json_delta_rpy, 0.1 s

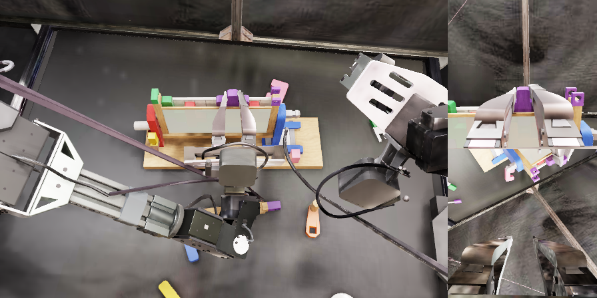R 137 -182 301, 76 25 -60, 9 88 47, 27. L 165 -15 176, 97 11 22, 12 -99 -2, 15. Camera -168 -42 699, 42 5 -90, 11 -99 -1

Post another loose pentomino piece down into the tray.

{"left": {"position": {"x": 0.1, "y": 0.4, "z": 0.1}, "grip": 0.00}}
